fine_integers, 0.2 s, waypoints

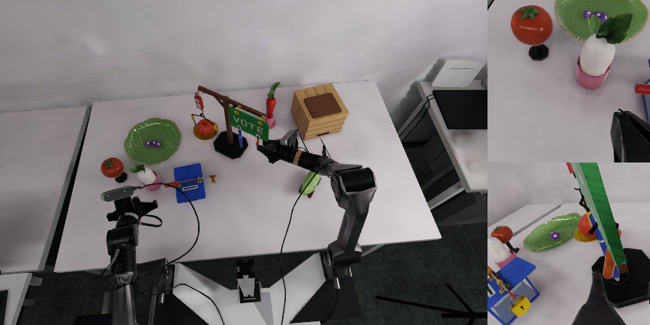R 415 -92 151, 54 82 -16, 74 -56 -38, 38. L 208 343 204, 73 18 -66, 22 -98 -2, 0. Camera -148 1 1034, 49 -1 -87, -7 -100 -3
41495,-9230,15059,-18266,-5600,-12590,3807,20805,34267,20438,-27526,-2906,-12412,0

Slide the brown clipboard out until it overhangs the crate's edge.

40580,-10370,15453,-18408,-5529,-12564,3832,20803,34269,20442,-27523,-2913,-12404,0
